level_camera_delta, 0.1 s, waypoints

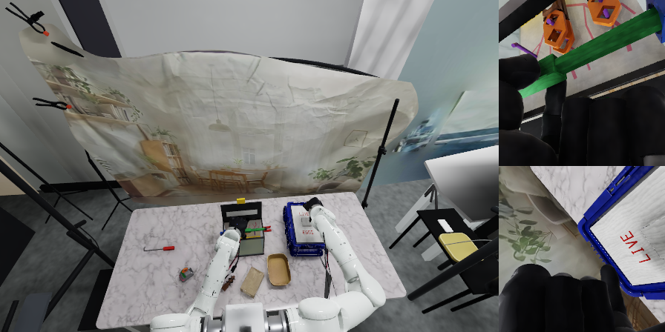R 346 1102 708, 21 98 0, -1 0 -100, 71, tips -44 -107 204, -31 -202 203, -30 -137 94, -13 -136 82, 2 -128 80. L -51 1132 621, 31 95 3, -9 0 100, 17, tips -29 155 182, -18 167 177, -29 139 86, -18 136 76, 1 131 70. Camera 1337, -1 71 70, 100 2 0

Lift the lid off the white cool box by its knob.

R497502499499499500499t500500500 L500500500501500500483t500500500i500500500
